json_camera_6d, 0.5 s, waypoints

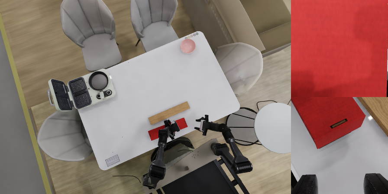R 398 212 1377, -63 -3 77, 14 -99 8, 41. L 207 244 1422, 40 -2 92, 35 93 -13, 79. Camera 1497, -1 -15 -99
{"right": {"position": [0.398, 0.212, 1.377], "rotation": [-0.761, -0.160, -0.628, 0.144, -0.987, 0.078], "gripper": 0.041}, "left": {"position": [0.207, 0.244, 1.422], "rotation": [0.845, -0.376, -0.380, 0.354, 0.926, -0.129], "gripper": 0.079}}

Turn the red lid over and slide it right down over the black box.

{"right": {"position": [0.398, 0.211, 1.377], "rotation": [-0.766, -0.164, -0.621, 0.147, -0.986, 0.079], "gripper": 0.040}, "left": {"position": [0.206, 0.244, 1.423], "rotation": [0.845, -0.373, -0.383, 0.354, 0.927, -0.122], "gripper": 0.083}}
